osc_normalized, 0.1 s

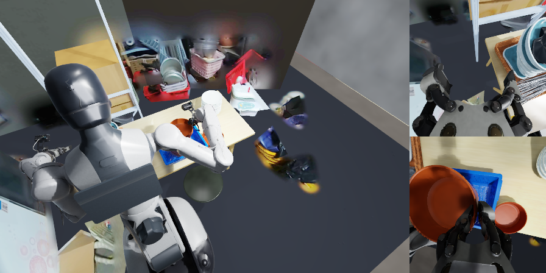R 251 -471 240, 54 21 -82, 18 -97 -14, 9. L 453 342 238, 79 -22 -58, -26 -96 1, 121. Camera -562 -146 1254, 53 -28 -80, -47 -88 0

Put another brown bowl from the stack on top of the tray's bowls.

[0.012, 0.058, -0.032, 0.003, 0.001, 0.002, 1.00, 0.000, 0.000, 0.000, 0.000, 0.000, 0.000, -1.00]
